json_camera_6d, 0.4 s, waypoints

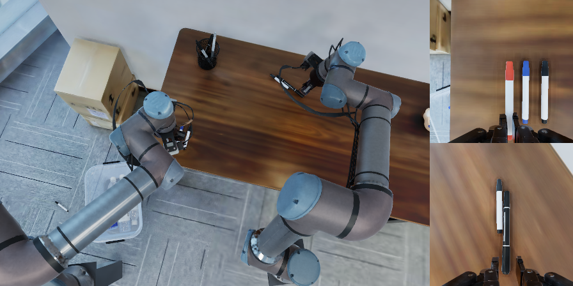R 351 -216 1191, -19 16 97, 67 -70 25, 24. L -169 -15 1108, -5 29 95, 97 22 -2, 9. Camera 1854, 5 -29 -96
{"right": {"position": [0.351, -0.216, 1.191], "rotation": [-0.716, -0.698, -0.020, 0.673, -0.697, 0.247], "gripper": 0.024}, "left": {"position": [-0.169, -0.015, 1.108], "rotation": [0.218, -0.929, 0.299, 0.975, 0.223, -0.016], "gripper": 0.009}}

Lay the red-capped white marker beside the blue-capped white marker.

{"right": {"position": [0.349, -0.204, 1.230], "rotation": [-0.707, -0.705, -0.060, 0.673, -0.696, 0.250], "gripper": 0.024}, "left": {"position": [-0.171, -0.008, 1.144], "rotation": [0.229, -0.926, 0.301, 0.972, 0.235, -0.017], "gripper": 0.000}}
